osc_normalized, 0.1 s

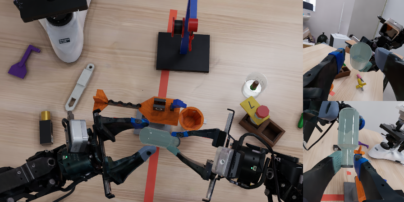R 214 -38 217, 19 98 -6, 94 -16 30, 18. L 210 8 255, 39 -88 26, -91 -32 25, 43. Camera 56 -18 910, 31 4 -95, 12 -99 0

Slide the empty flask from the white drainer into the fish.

[0.000, 0.000, 0.000, 0.000, 0.000, 0.000, 1.00, -0.027, 0.070, -0.027, 0.000, 0.000, 0.000, 0.06]
